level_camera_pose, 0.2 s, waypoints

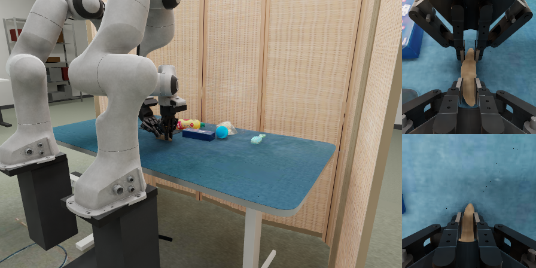R -155 374 1244, 0 100 0, -56 0 -83, 15. L -208 372 1282, 58 70 -42, -58 -1 -82, 16. Camera 400, 0 28 96, 100 0 0
R461594561500600500444500417015 L448593570558570458442499418016

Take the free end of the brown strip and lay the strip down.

R461594561500600500444500417000 L448594571559570459443499418000
